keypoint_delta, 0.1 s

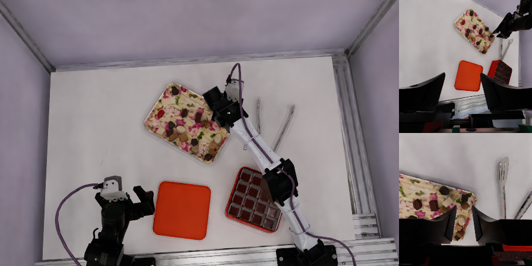R 102 1391 483, 16 84 51, 96 -2 -26, 42. L -189 1230 171, 14 57 81, 93 -36 9, 96. Camera 1455, 0 96 29, 100 0 0

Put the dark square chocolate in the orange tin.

R502495505493496508502497507 L500500500
